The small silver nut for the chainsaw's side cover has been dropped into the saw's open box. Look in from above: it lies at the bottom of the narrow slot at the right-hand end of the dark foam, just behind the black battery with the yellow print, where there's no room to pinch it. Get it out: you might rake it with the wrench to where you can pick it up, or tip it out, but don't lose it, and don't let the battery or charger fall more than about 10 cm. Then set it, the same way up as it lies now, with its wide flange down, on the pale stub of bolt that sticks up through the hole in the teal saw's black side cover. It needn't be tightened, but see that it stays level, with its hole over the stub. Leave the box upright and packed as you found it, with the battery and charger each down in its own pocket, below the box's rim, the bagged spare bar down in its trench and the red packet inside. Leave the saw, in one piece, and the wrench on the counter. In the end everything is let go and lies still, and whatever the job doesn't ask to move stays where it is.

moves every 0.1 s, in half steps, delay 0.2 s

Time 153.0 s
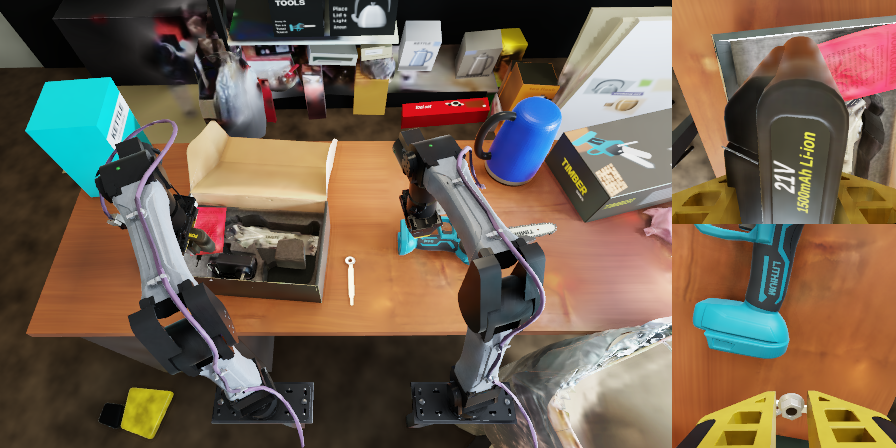C560 R543691358508600499511498401011 L421676345493599512515489598034

R623538504500564500500 L671494478505484486500
R593538508502548500500 L669494478505482486500
R547528508502526500500 L631518479493480489500
R518518503500512500500 L595544480481480493500
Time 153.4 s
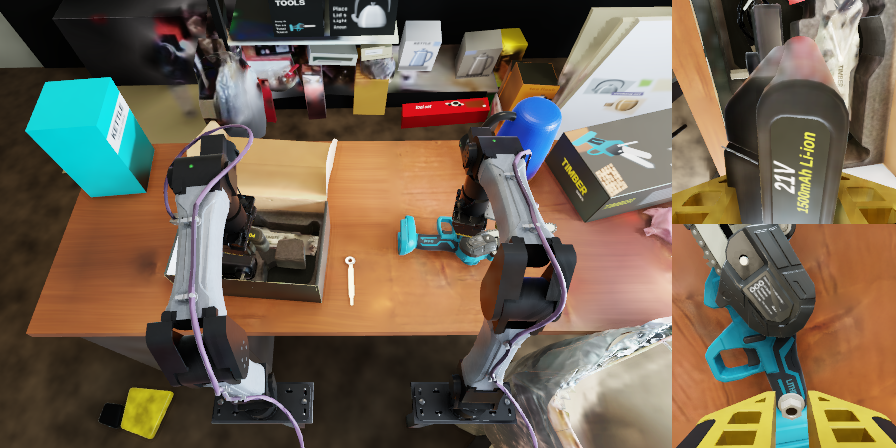C560 R568695359507600495468498405011 L450675344497599513517488598034

R504508500 L545578484476480496500
R504504496 L513608493470482500500
R502504496 L504604500478488500500
R502504496 L505582510490492499500
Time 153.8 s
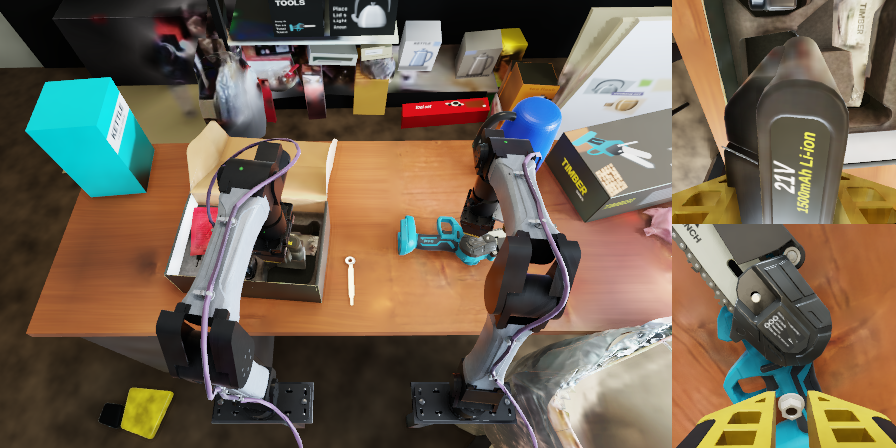C560 R572698361507600495460498408011 L465681341499600504513496599034

R502504496 L505546514502494498500
R502502496 L505522512504494498500
L505512508502494498500
L504510504
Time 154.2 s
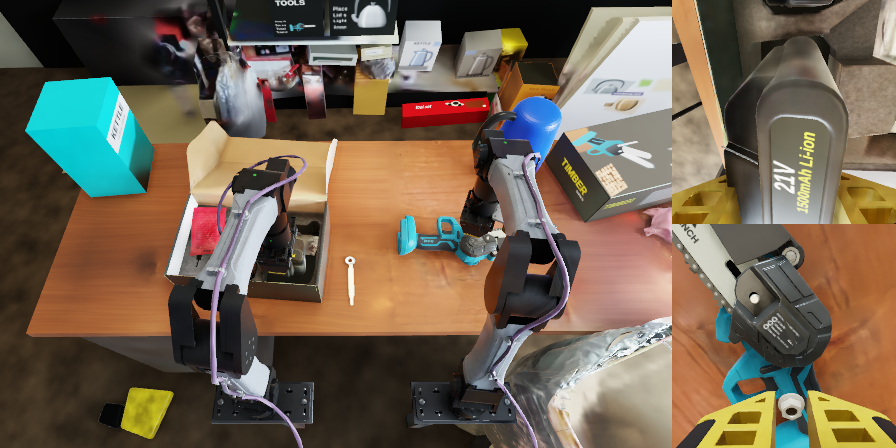C560 R572698360507600494460498408011 L465693340498600496510504599034

L504510500
L504510500
L504510500
L504510498
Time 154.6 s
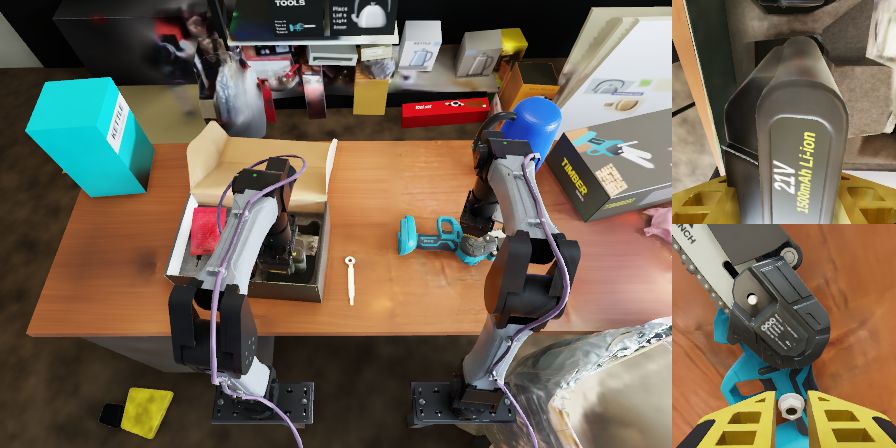C560 R572698360507600494460497408011 L465693341498600497509503600034

L502506498
hold
hold
hold
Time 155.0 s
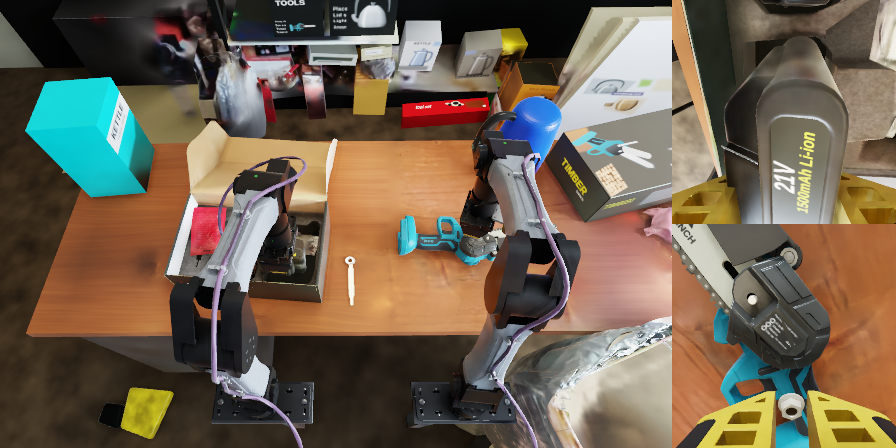C560 R572698360507600494460497408011 L465694341498600497507504600034

L502506500
L502512500
L502516500
L502518502
L500516504500502498500
L500516506
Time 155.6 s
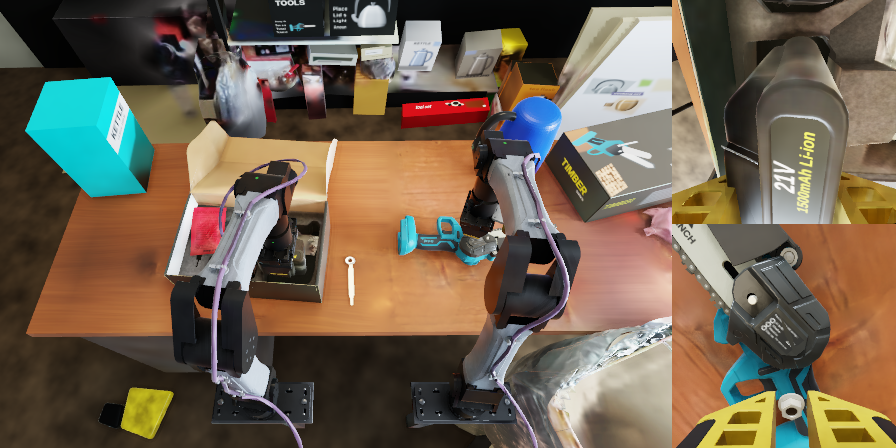C560 R572698360507600494460497408011 L465696341498600496507504600034

L502518506
L502518504
L502518504498502498500
L500518506
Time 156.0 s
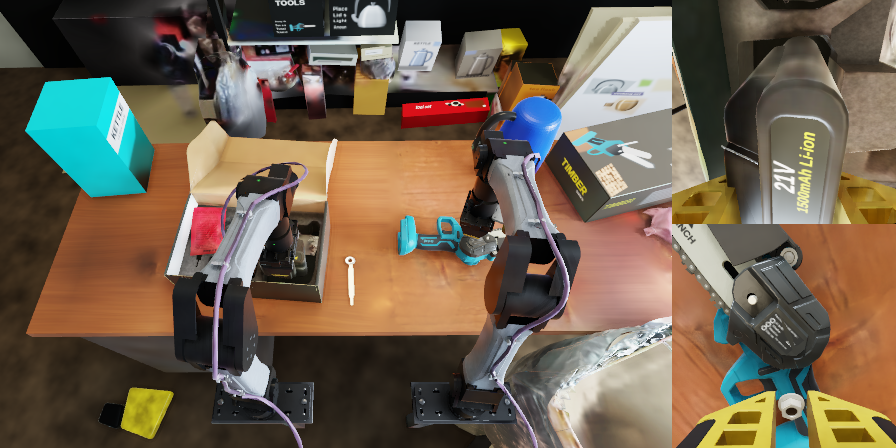C560 R572698360507600494460497408011 L465699341499600496507505600034

L500518506
L500518504
L500516502
L500516504498502500500
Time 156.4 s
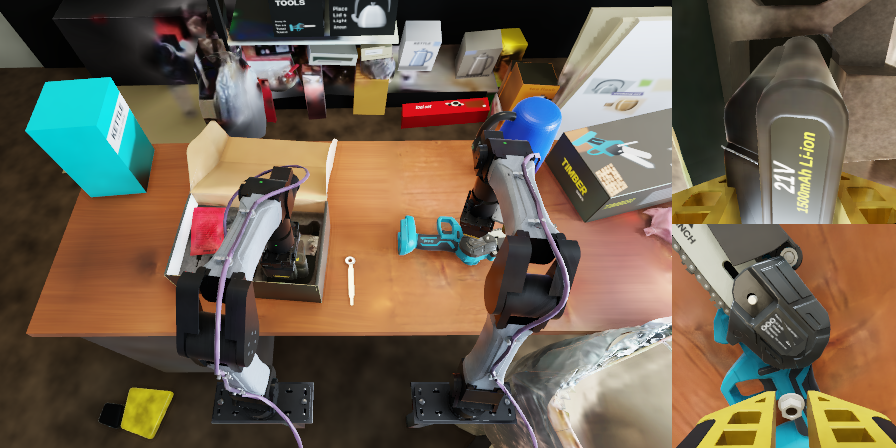C560 R572698360507600494460497408011 L465702342499600494507506600034

L500518504
L500520504
L500518502
L500516504498502500500
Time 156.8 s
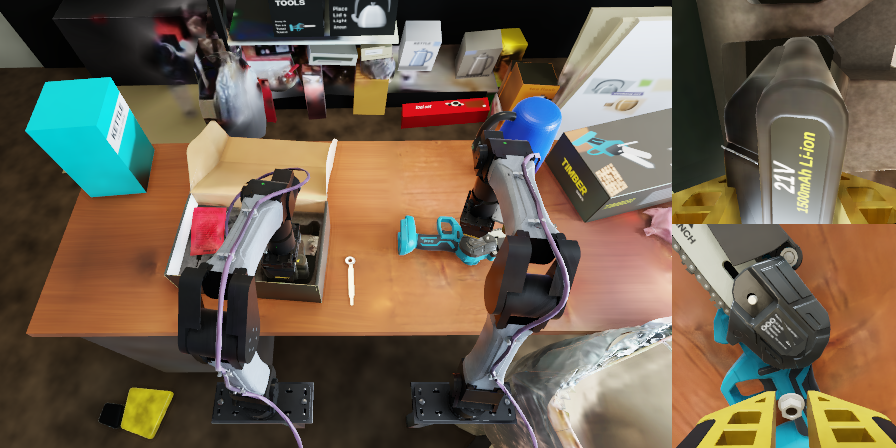C560 R572698360507600494460497408011 L465705342499600494507506600034

L500516504
L500518504
L500518502
L498514502
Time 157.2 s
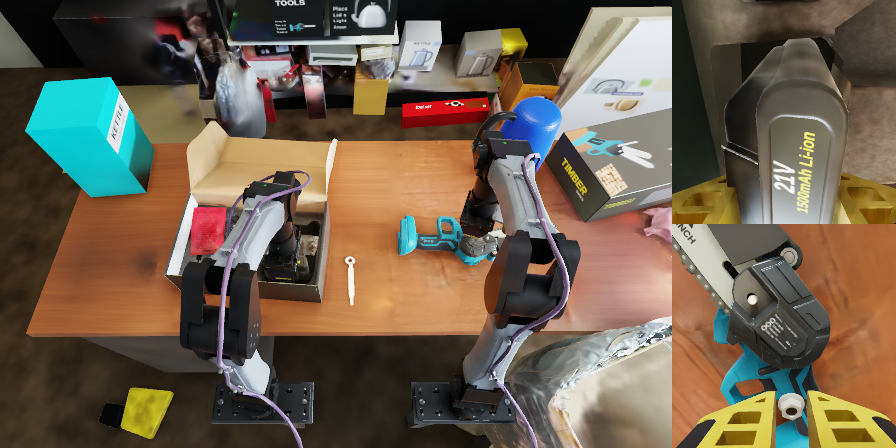C560 R572698360507600494460497408011 L466708343499600493507507599034

L500514502
L500514500
L500512498
L498510498
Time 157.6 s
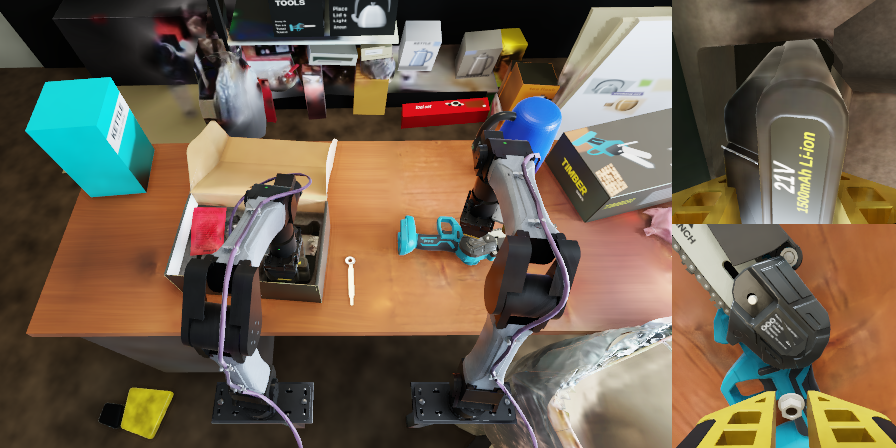C560 R572698360507600494460497408011 L466710343499600493507507599034

L500506500
hold
hold
hold
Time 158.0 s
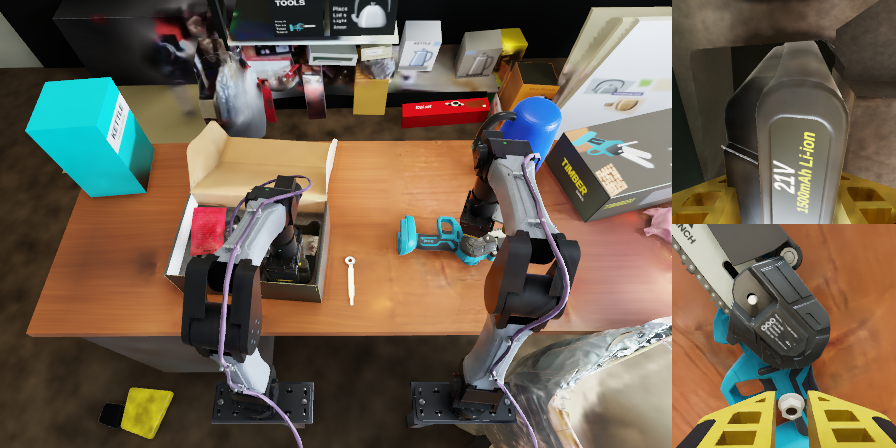C560 R572698360507600494460497408011 L466711343499600493507507600034

L498502496
L498502496
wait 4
L500502498
L500506498
L500506500
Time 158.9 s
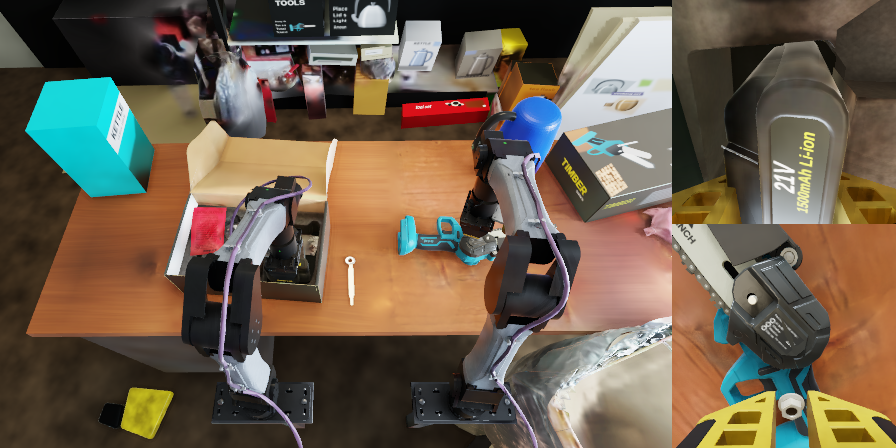C560 R572698360507600494460497408011 L466712343499600493508507599034

hold
L500500504500500500514
L500500504500500500512
L500500504500500500508
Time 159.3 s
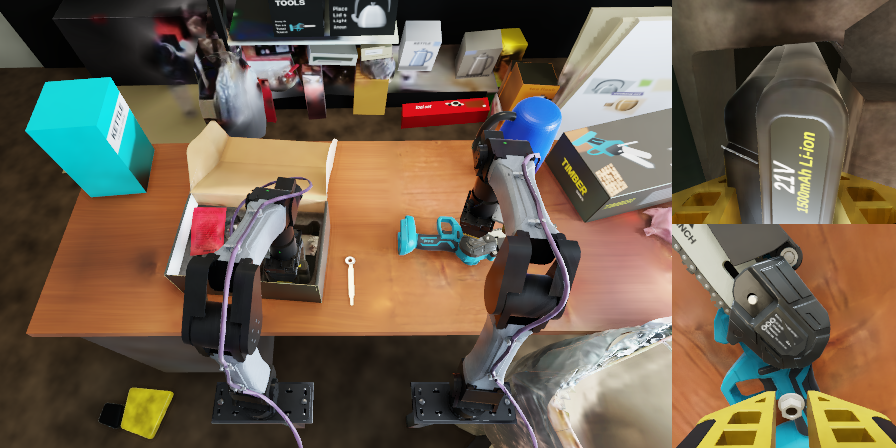C560 R572698360507600494460497408011 L465712342499600492508508599036

hold
hold
L500500504
R514506495502502500500 L500492504
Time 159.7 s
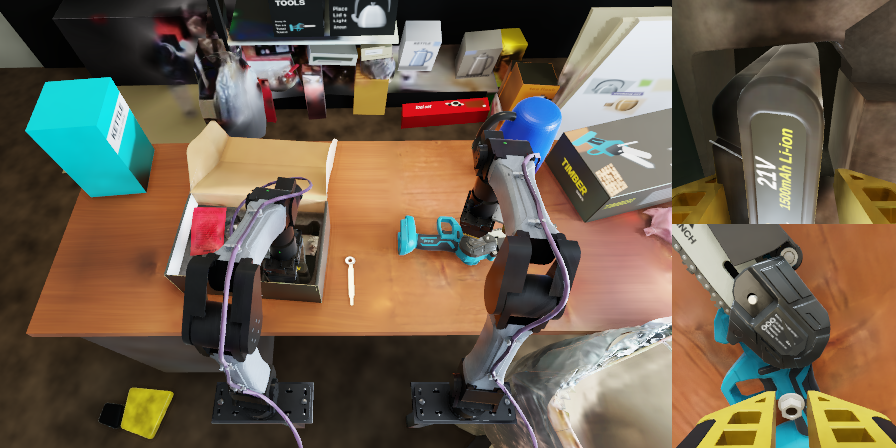C560 R572698360507600494460497408011 L465712342499600492508508599046

R529510492502504500500 L500484502
R544518496 L500466500
R553524508 L500448496
R551530516 L500428494
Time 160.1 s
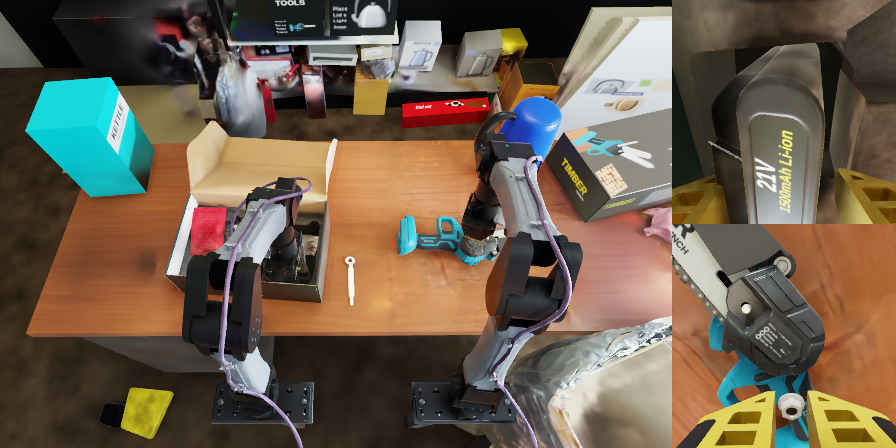C560 R574699358506600494459497409011 L465712342499600491508509599046

R545534516 L499418490
R531532513 L497428488
R523536512 L497432486
R517538511 L496436480
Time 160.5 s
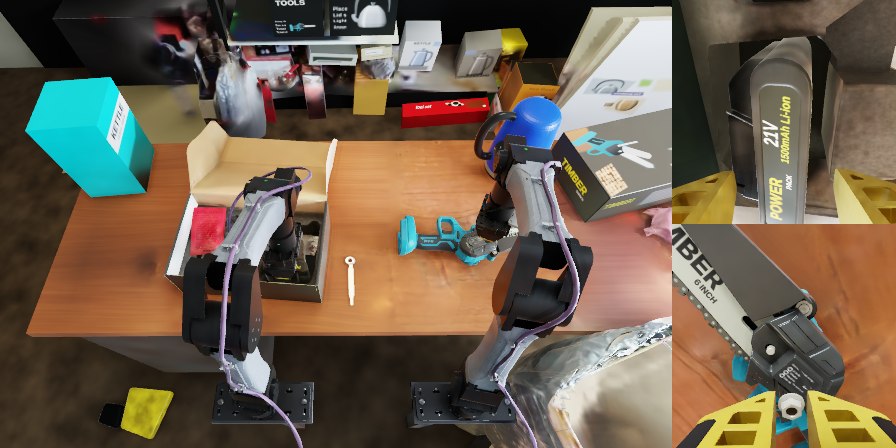C560 R581700359507600497457500410011 L466705344499600492508509599046

R515540509 L497436482
R515540507494498502500 L497440482
R512540505494498502500 L497452482
R511538507494498502500 L496456480
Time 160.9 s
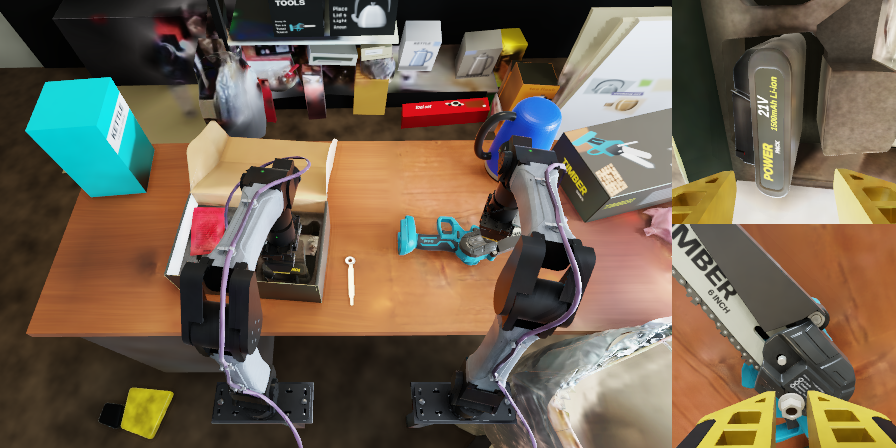C560 R583701360507600498458501409011 L466699344499600491508509599046

R506540505492498503500 L497458482
R504538506494498502500 L497454486
R504540506492500503500 L497454486
R504540506492500503500 L497454486
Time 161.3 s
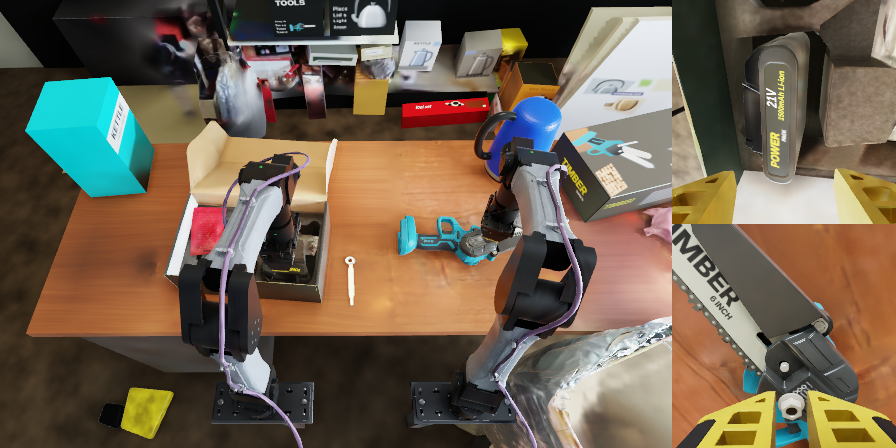C560 R584702360507600499458502409011 L466696344499600490508510599046

R504538506494500502500 L497462484
R504538506494500502500 L497468484
R504536506492500503500 L497474484
R504534506494500502500 L497474486
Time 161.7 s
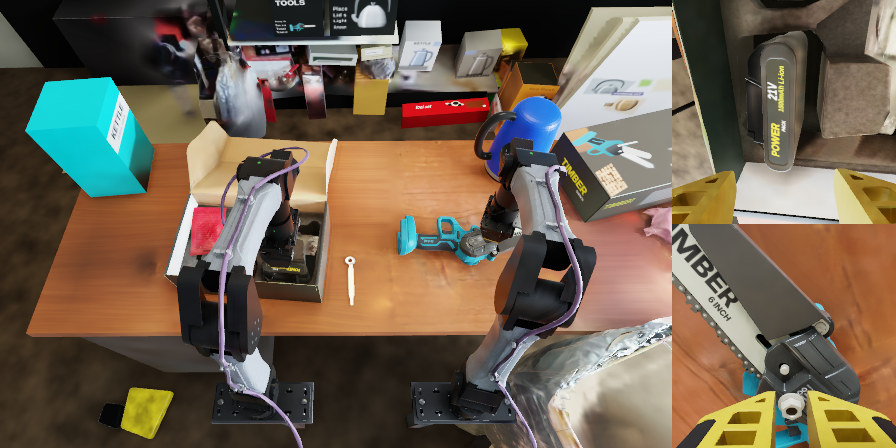C560 R584702360507600499458502409011 L466693344499600491508509599046

R505532508494500502500 L497476490
R504528506 L498484494
R502518504 L500494496
R500506502
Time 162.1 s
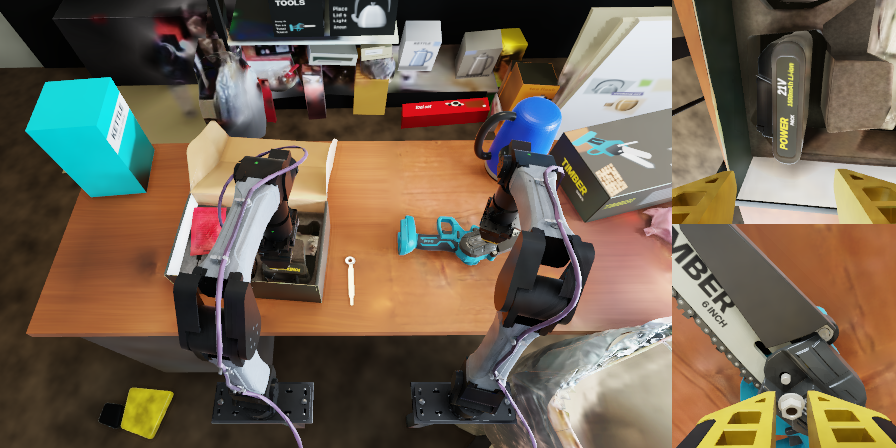C560 R584705360507600497458500409011 L465690342499600492508508599046

R500502500
hold
hold
hold
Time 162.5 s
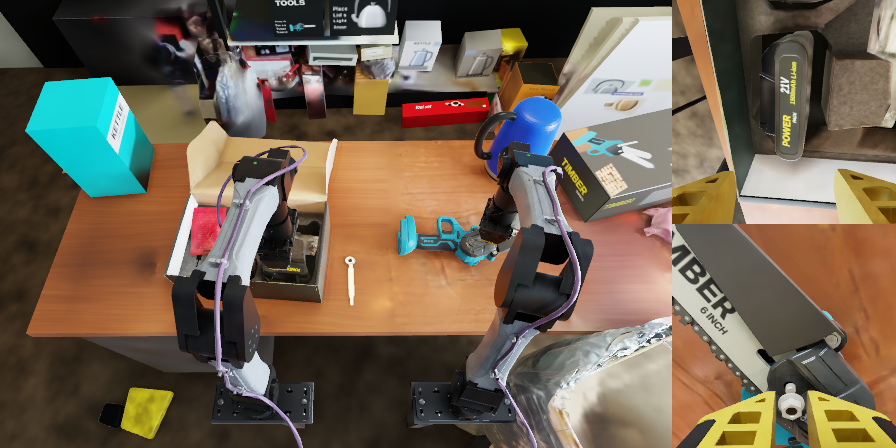C560 R585707361506600496458499409011 L465689342499600492508508599046

hold
R500504498
R500506500
R500508500
R500508500
R500508500
R500506500
R500504500
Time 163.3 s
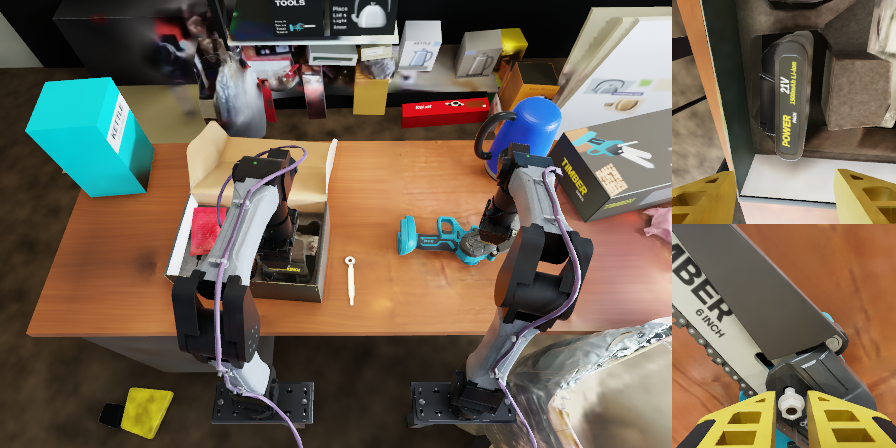C560 R585708361506600496458499409011 L465689342499600492508508599046

hold
hold
hold
hold
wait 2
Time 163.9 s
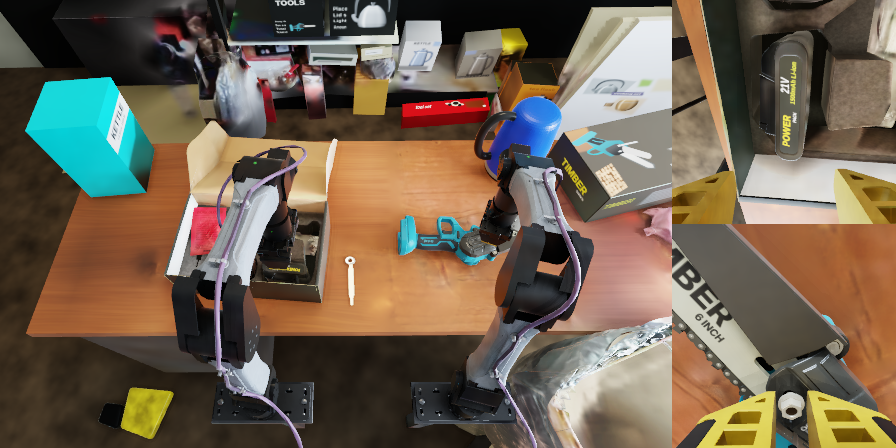C560 R585708360506600496457499410011 L465689342499600492508508599046

hold
hold
hold
hold
R498498502
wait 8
R498496502
R498496502
R500496502
R500496502
R498496502
hold
hold
hold
hold
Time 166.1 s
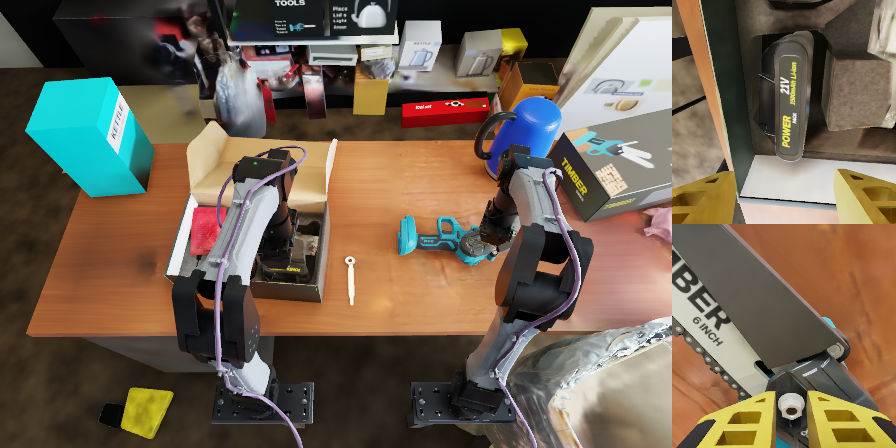C560 R585709360506600495457498410011 L465690342499600492508508599046

hold
hold
hold
hold
R498500502
R496500502
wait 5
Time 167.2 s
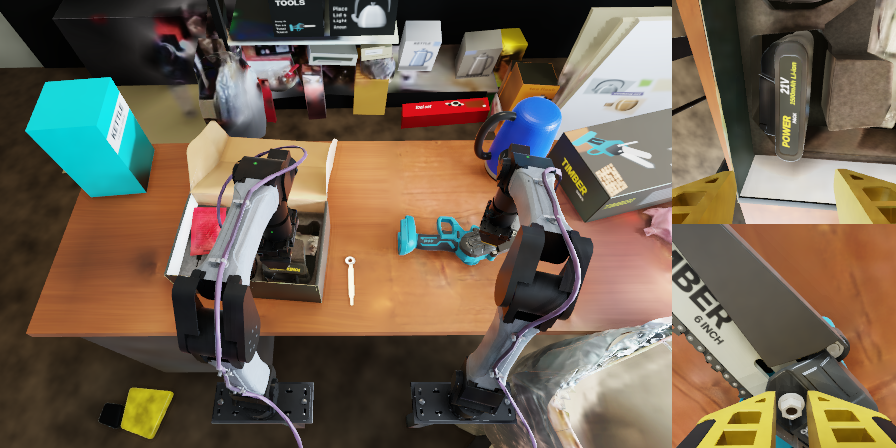C560 R585708360507600495457499410011 L465690342499600492508508599046

hold
R498500502
R496500502
R496500502
hold
R498504498
R502504496
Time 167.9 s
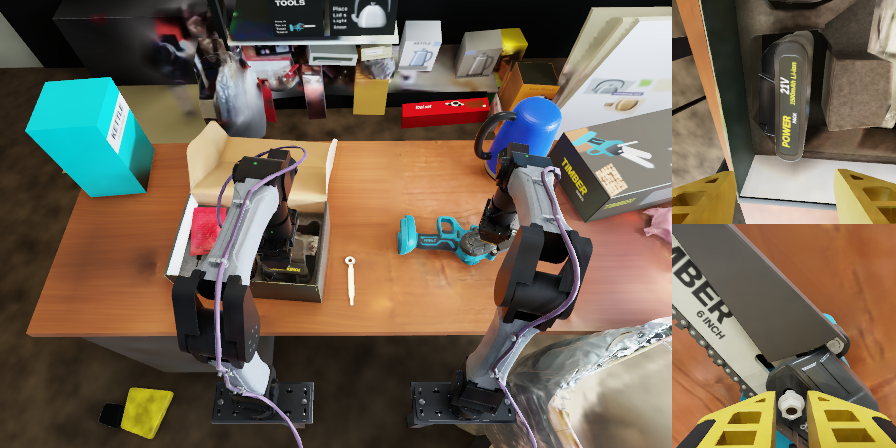C560 R585708361507600496458500409011 L465690342499600492508508599046

R502504494
R502504494
R502504494
R502504496
R502504494
R502504496
R500504496
R500504496
R498504496
R500498496
R500494496
R503494494
R505496494
R506498496
R506498496
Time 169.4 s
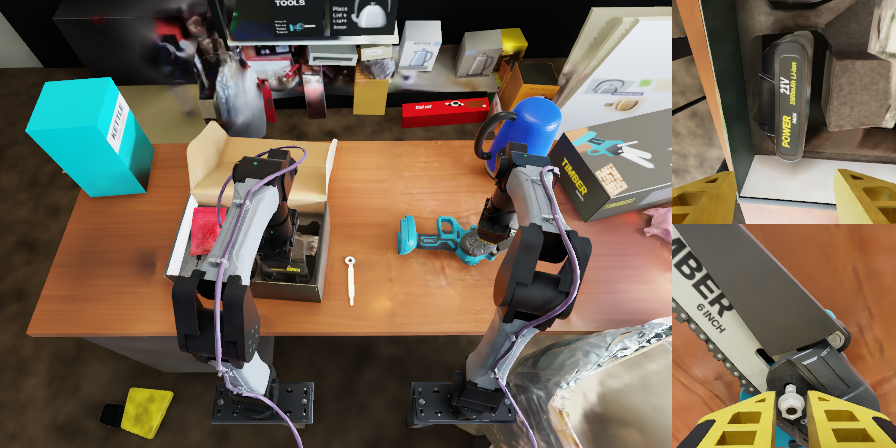C560 R584708361507600496458499409011 L465690342499600492508508599046

R506500496
R506500496
R506500496
R506500498
R506500496
R506500498
R506500496
R506500496
R506500498
R506500496
R506494496
R506490496
R506490498
R506490498
R506492498
R506494498
R506496498
R506498498
R506498498
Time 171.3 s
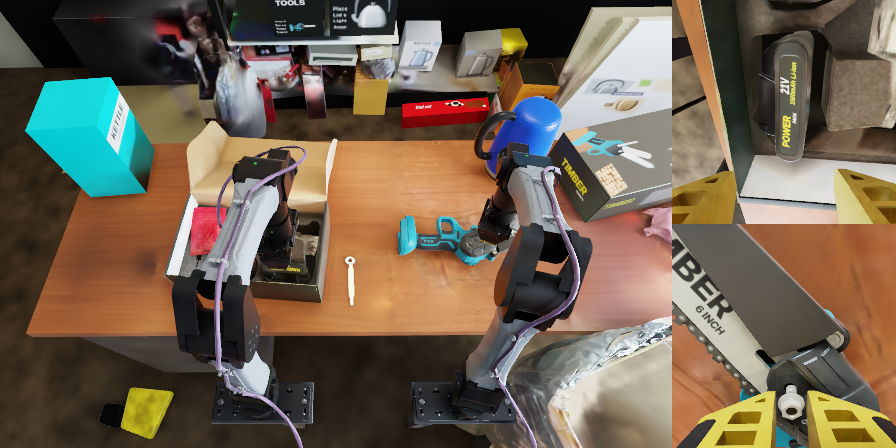C560 R584708361506600496457499410011 L465690342499600492508508599046

R506498498
R506498498
R506498498
R504498498
R504498498
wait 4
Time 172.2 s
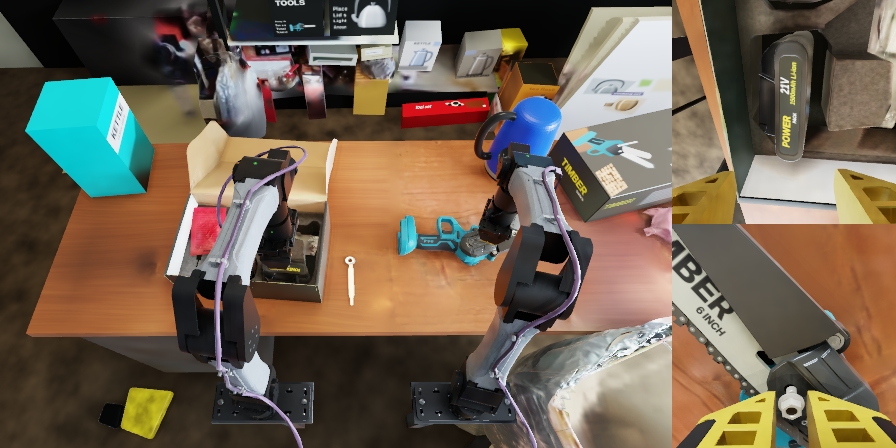C560 R584708361505600496458499409011 L465690342499600492508508599046

hold
hold
R500500498
hold
R500502498
R500504498
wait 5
R496500502
R496498502
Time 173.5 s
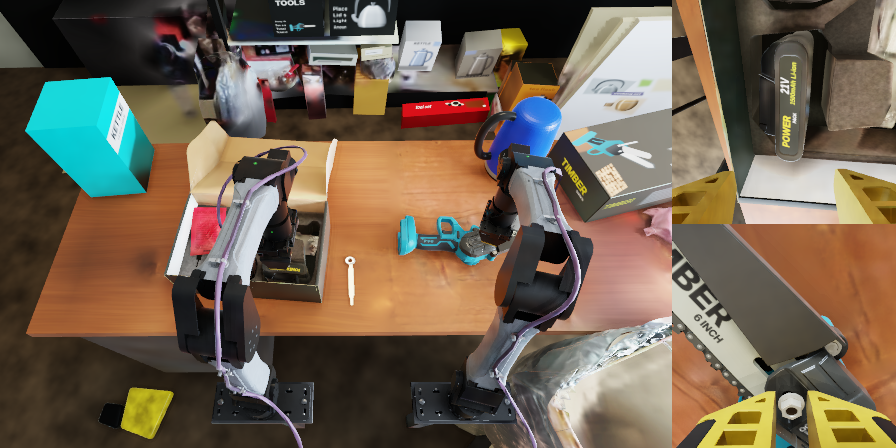C560 R585708360506600495458498409011 L465690342499600492508508599046

R496496502
R496496502
R496496502
R498496502
R498496502
R498496502
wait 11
R500498502500500500514
R500498502500500500505
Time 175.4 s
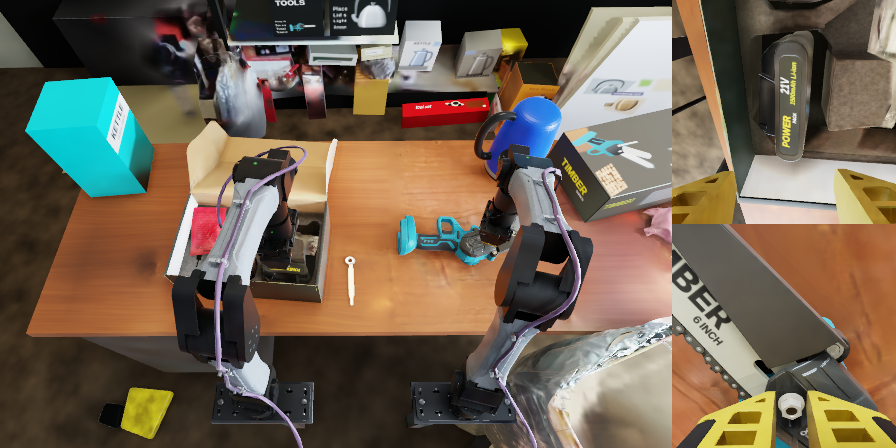C560 R585709360507600495458498409011 L465690342499600492508508599046

hold
R502500500500500498495
hold
hold
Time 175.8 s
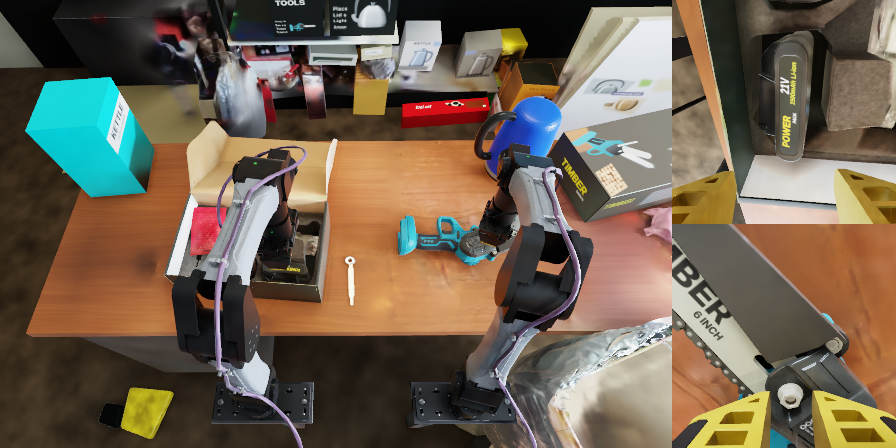C560 R585708361506600496458498409017 L465690342499600492508508599046

hold
R502498500
R502496500
R502484500
R504474500
R504456500500500498510
R502446496500500498510
R501438492498500500507
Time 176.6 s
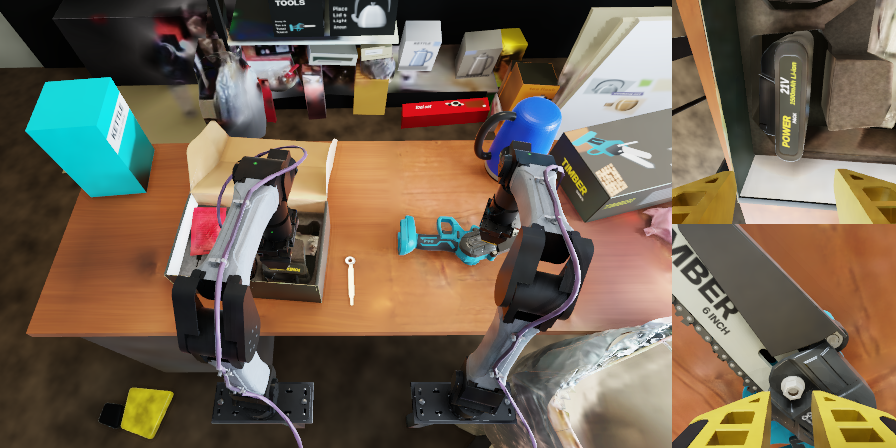C560 R585706361506600496458499409018 L465690342499600492508508599046

R499436488
R499440486
R497448486
R497470484492500501500
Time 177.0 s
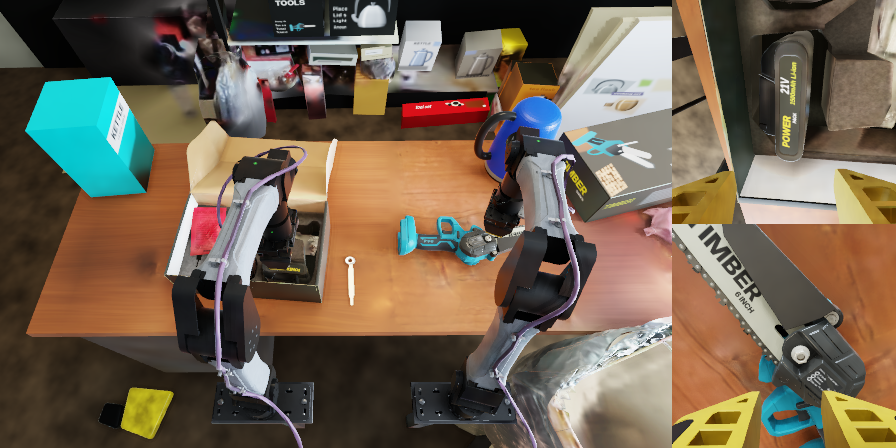C560 R585696363506600498458501409027 L465690342499600492508508599046

R497488486492500501500
R499504486492500501500
R501506492
R502506496
